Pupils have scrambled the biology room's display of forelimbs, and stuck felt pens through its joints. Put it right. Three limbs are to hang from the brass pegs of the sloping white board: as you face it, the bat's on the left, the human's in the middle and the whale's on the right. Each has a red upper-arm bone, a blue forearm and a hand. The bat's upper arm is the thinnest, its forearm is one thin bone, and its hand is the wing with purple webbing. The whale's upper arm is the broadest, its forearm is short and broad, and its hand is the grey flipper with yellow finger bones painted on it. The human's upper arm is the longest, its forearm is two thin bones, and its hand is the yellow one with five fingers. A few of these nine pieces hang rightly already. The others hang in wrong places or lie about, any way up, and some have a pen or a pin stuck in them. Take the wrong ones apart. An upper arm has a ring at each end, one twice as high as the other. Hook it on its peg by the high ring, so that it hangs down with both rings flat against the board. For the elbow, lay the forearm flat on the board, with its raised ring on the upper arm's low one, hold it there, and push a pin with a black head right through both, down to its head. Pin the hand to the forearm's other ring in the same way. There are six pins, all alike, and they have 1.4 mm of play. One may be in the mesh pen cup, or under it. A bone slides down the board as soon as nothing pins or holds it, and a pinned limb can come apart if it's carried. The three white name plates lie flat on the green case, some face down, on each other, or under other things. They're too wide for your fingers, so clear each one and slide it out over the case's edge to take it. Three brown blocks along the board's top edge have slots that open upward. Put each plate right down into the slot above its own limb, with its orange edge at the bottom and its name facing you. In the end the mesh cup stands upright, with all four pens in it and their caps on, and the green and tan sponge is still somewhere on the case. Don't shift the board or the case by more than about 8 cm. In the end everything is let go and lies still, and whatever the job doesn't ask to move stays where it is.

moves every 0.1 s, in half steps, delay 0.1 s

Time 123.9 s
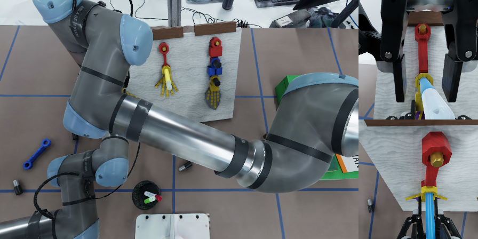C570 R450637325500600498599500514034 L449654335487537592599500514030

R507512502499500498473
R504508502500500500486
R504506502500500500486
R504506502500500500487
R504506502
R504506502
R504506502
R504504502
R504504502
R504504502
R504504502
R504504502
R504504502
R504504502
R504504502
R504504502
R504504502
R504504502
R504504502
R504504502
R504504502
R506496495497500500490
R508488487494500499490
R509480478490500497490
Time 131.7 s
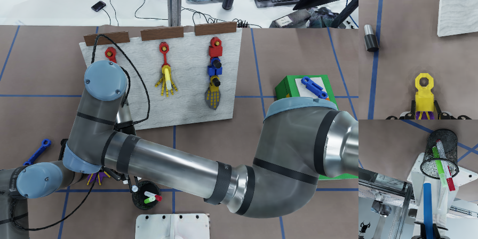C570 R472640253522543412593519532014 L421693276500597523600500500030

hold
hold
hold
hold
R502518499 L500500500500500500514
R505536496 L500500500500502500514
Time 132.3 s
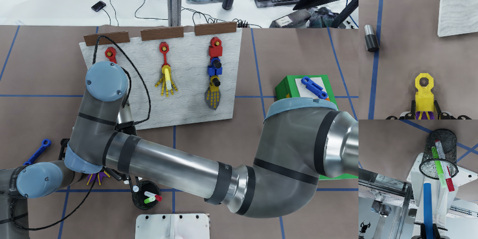C570 R472641253522543412593519532014 L421693276500597523600500500030

R506562495 L502500499500502500514
R507582492 L502500499500502500514
R505594494 L502500499500500500513
R504600495
R503604498
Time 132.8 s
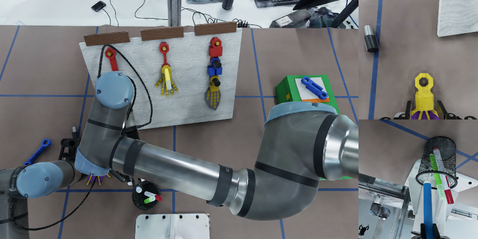C570 R473650252522543412593519532014 L421693276500597523600500499044

R502604499
R502596499 L501476494
R502586499 L499452488
R499560498 L498434484
R499536498 L497424482
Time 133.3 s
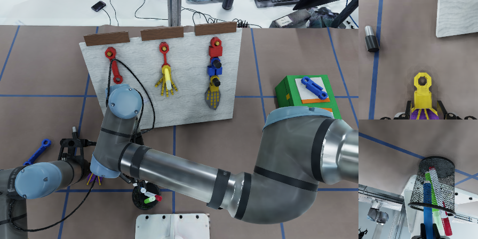C570 R473665252522543412593519532014 L421690275500597523600500499044

R496518498 L496440485
R494504499 L497458490
R494500499 L498476494
R494496499 L498488497
R494496499 L497494500
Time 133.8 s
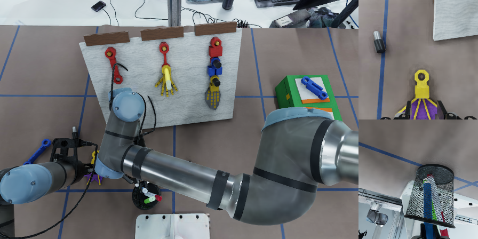C570 R474669252522543412593519532014 L421682273500597523600500499044

R496496501
hold
hold
hold
hold
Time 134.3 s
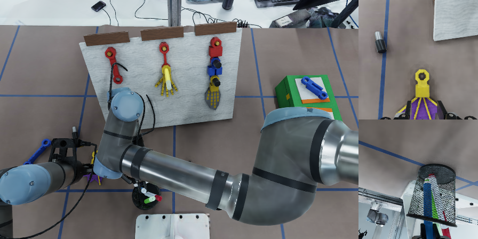C570 R473668252522543412593519532014 L421682273500597523600500499044

hold
L502482513498500501500
L505464526497500502500
L508426551494500502500
L515390571492502503500
R502500499500500500514 L518358591490500503500
R502500499500500500513 L520336604490500503500
R502502499500500500513 L522322613490498503500
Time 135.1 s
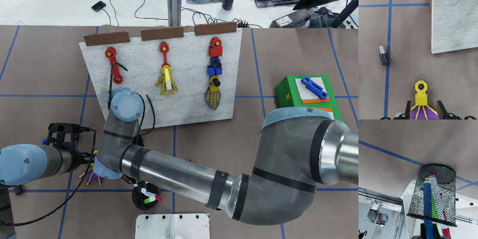C570 R473668252522543412593519532014 L422670282498598520600502499044

R500502500500500500513 L521314619488498501500
R503502500500500500508 L522310621489496498500
L522306623489496498500
L522306623488494497500
L522304623486492498500
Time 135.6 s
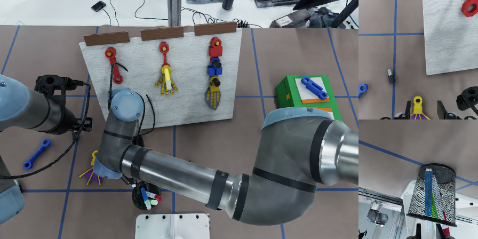C570 R473668252522543412593519532027 L425643300497599514600503501044

R497480510 L522306623483488498496
R494460519 L522306623482486496500
R495442534504496502500 L521316616481482494495
R492428546508490504500 L520326607478480494490
R497432557518478511500 L518354588481482494500
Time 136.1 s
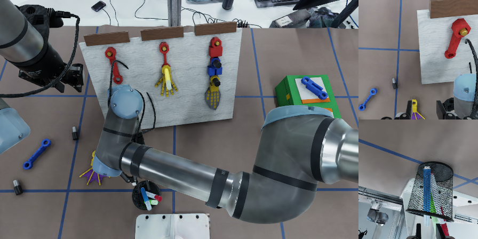C570 R473665254522543413593519533027 L428615319498600505600502507041

R502438566529468516500 L516380572484482495500
R509454576547456530500 L511418549489488496500
R514466582561448539500 L507448530493492498504
R520478590577446547505 L505472516496496498505
R524486597588448554505 L503486508497498500505
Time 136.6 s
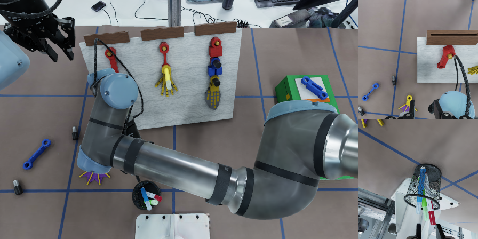C570 R474657264531560427583521552027 L430599329500600497599500514034

R522486601597456557508 L502492503500500500505
R522484603603464561508 L501496502
R522482611607478560507
R523478615610488560505
R525474621613504561506
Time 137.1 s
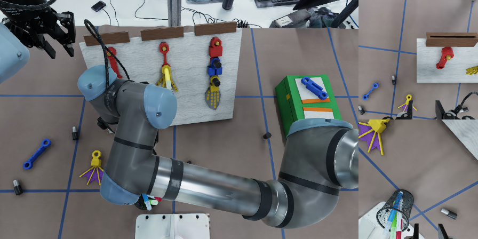C570 R479656279520594473563509577034 L430598329501600497599500515039

R526470625611516562506
R529466630608530562506
R532464633605540561506
R535462634599548563507
R536462635598556564506
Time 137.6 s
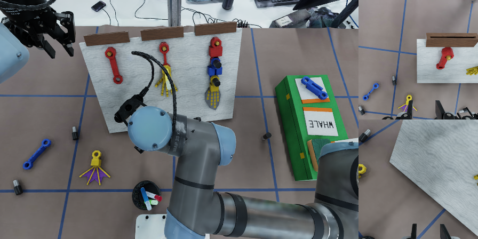C570 R483654299491595530570485570041 L430597330500600497599500514039

R539464633593560565507
R542464633590562568506
R541468622582560564506
R539472613575558561505
R534478592563548551500
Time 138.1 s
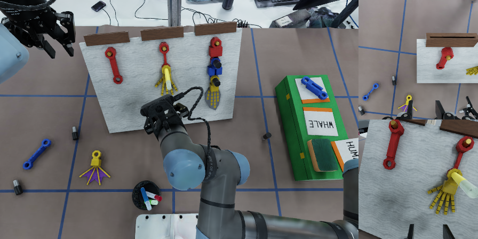C570 R488649320480564575592486537049 L430597330500600497599500514039

R529482573551540542500
R520490547534526529500
R510494527522516519500
R502496513513508510500
R499496506506504505500
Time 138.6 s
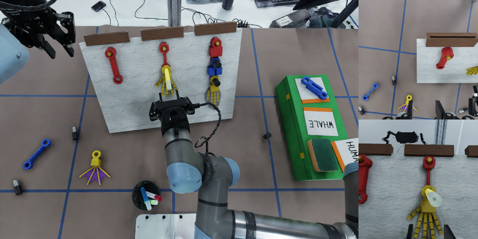C570 R493647330486540591599498516051 L430598329500600497599500514039

R497498502
R496498501
R494498499
R496500498
hold
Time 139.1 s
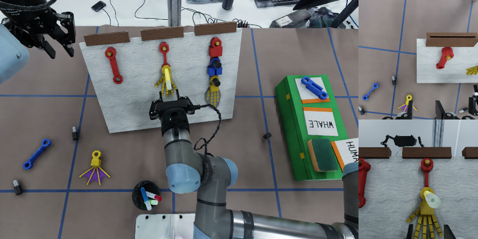C570 R493646331486537592599500515051 L430598329501600497599500514039

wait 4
R499500526 L520506500
R497500550500504500500 L540514500
R497504570 L577526500500504500500
R495506581 L610536500
R494512579 L643548501
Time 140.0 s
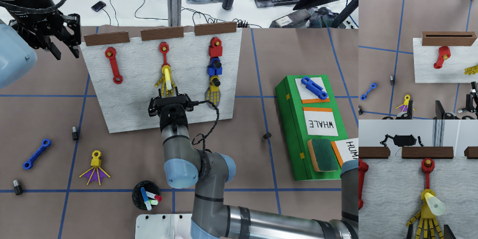C570 R492647335487538592599500514051 L434599329500600497599500514039

R493516575 L667556500499504498500
R496512555498502501463 L683562501
R497508537498502501463 L693566501
R499504523500502500463 L697568500
R500500513 L700568501500498500500
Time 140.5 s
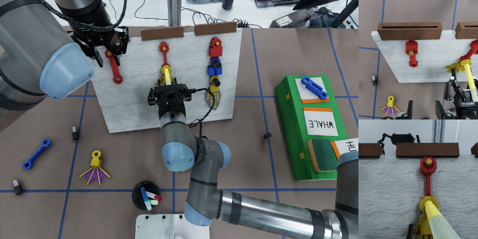C570 R491649344488538592599500513045 L459608330501600496599500512039

R502500509501500502476 L687564500
R502498506501500502485 L673560498501494502500
R502498506501500502485 L643548498
R504498505500500500485 L618540497
R502500503 L580526498
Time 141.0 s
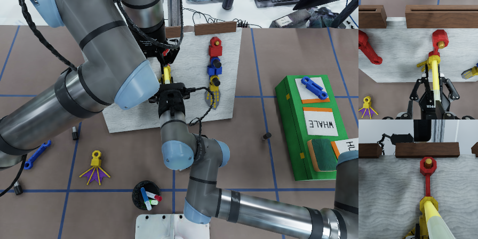C570 R491649345488538592599501513030 L485617330500600496599500514039

R502500503 L552516499
R502500503 L529508499
R502500503 L514504499
R502500503 L507500500
R502500503 L504500499
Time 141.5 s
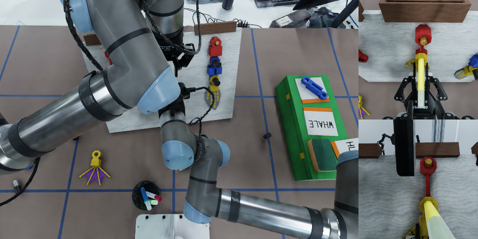C570 R491649345488538592599501513030 L493620330500600496599501515039

R502500503
R502500503
R502500503
R502500503
R502500503
R502500503
R502500503
R502500503
R502500503
R502500503 L496514511
R502500503 L490530520501504502500
R502500503 L487550530501506502500
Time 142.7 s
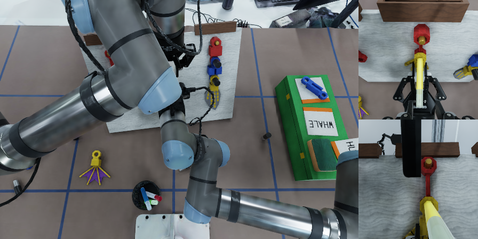C570 R491649345488538592599501513030 L493620330500600497599500515039

R502500503 L483566535502508503500
R502500503 L484570529501506502500
R502500503 L487570522
R502500503 L491566514
R502500503 L493562508
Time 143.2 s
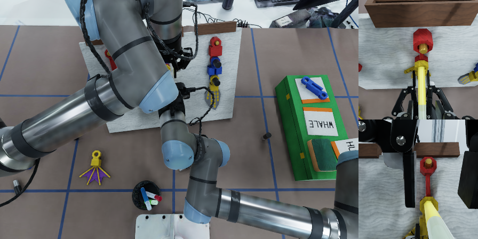C570 R491649345488538592599501513030 L492628334500600498599501512039

R502500503 L495546504500502503461
R502500503 L497532502500502503461
R502498503 L497520502500500503461
R502500503 L498512501
R502500503 L497508500500500500471
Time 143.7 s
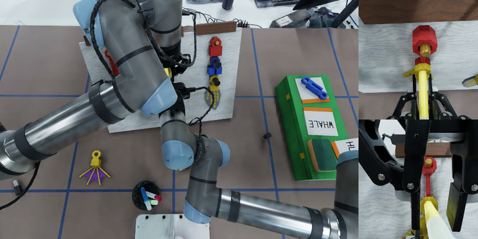C570 R491649345488538592599501513030 L491634335499600497599502511022

R502500503 L497504500500500500485
R502500503 L498504501500500500486
R502500503 L497504500500500500486
R502498503
R502498503
R502498503
R502498503
R502498503
R502498503
R502498503
R502498503
R504498502
R504498502
R504498502
R502498503
R502498503
R502498503
R502498503
R502498503
R502498503
R502498503 L500494493497500500490
L501486484493500500490
L502478476490498500490
R504500502 L505470469487498500490
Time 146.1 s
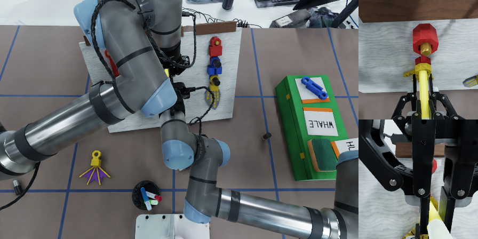C570 R491649345488538592599500513030 L491635335498600497599502511014

R504500502 L508464464486498498490
R504500502 L509462466486498498490
L501466474489500498490
L492472479492500499490
L481480484
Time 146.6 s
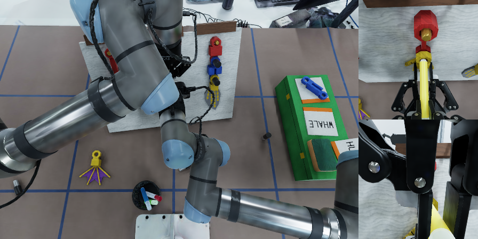C570 R491649345488538592599500513030 L491631329499599490599502512014

L472484489
L449490488
L428494486
L418494486
L415494486
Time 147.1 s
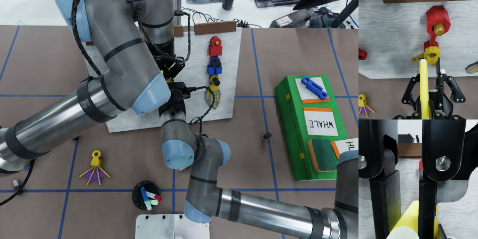C570 R491649345488538592599500513030 L486629327499599488599502511014

L434494492
L456496495
L473496497
L487498500
L493498500
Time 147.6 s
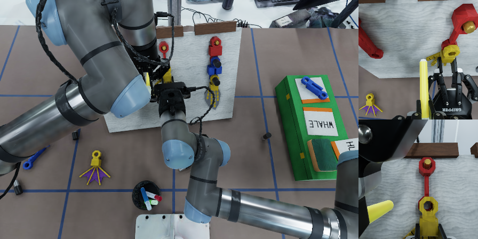C570 R491649345488538592599500513030 L478628326499599488599502511014

L496498501
L497498502
hold
hold
hold
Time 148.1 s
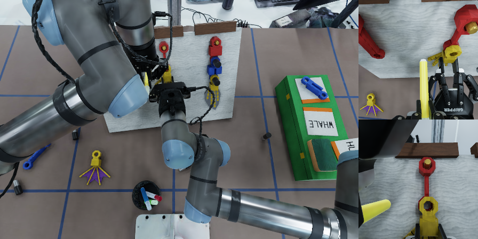C570 R491649345488538592599500513030 L477628326499599488599502511014

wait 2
R502498489
R505494474
R519502461494500505490
R534512452488500507490
R562530439474500512490
R586548428462500516490
R616566411449504518490 L501502482511494494490
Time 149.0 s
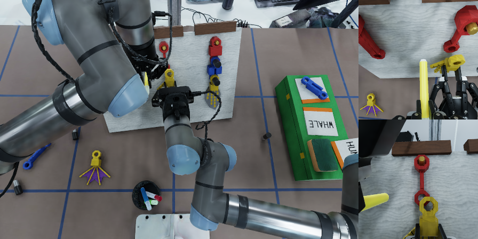C570 R495650340487542590599504513030 L477628326499599488599502512014

R639578399437508519490 L501506464520490490490
R655586390432516518490 L502512429534476479490
R667590386428524516490 L500516403546464471490
R672592382425532513490 L500520376549446459490
R675592380424540509490 L500520356548432447490
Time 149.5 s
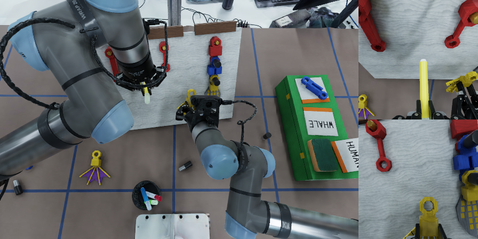C570 R514661325485567573598517505030 L477630319506600501598494520014

R677592379424548504490 L500518346538420437490
R677592379424554502490 L501514340528412430490
R669588382428558496490 L501512340513408423490
R663584387432562493490 L499512344502406422490
R635578407446554491490 L499510348490408420490
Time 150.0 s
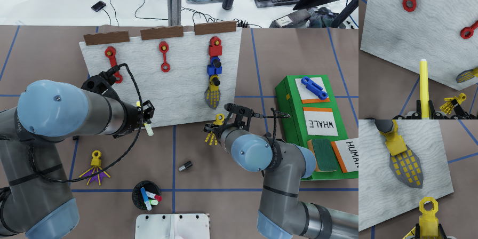C570 R540676307497590544595515474030 L477634297530591528576460552014

R608574424456546491490 L497512352482408419490
R576566448468534491490 L498512357473410420490
R554564465478522491490 L496512361466412421490
R536562481487514492490 L496512364460414420490
R522560489492508493490 L495512366456418421490
